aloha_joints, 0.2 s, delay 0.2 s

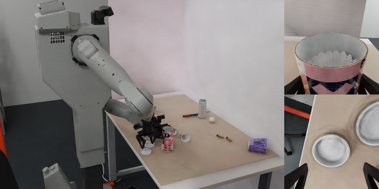R joints -38 -71 89 120 19 -35 52, 291 -274 55, 0 1 -100, 94 33 0, 81. L joints 8 2 -44 -72 5 -11 43, 419 -291 93, 7 -100 -6, -100 -7 0, 68. Camera -334 -1689 941, 36 87 -34, 92 -39 0
[0.146, 0.042, -0.770, -1.254, 0.082, -0.196, 0.743, 0.75, -0.670, -1.239, 1.548, 2.100, 0.339, -0.610, 0.913, 0.90]

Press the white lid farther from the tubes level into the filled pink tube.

[0.146, 0.042, -0.770, -1.254, 0.082, -0.196, 0.743, 0.68, -0.638, -1.192, 1.567, 2.029, 0.348, -0.601, 0.873, 0.70]
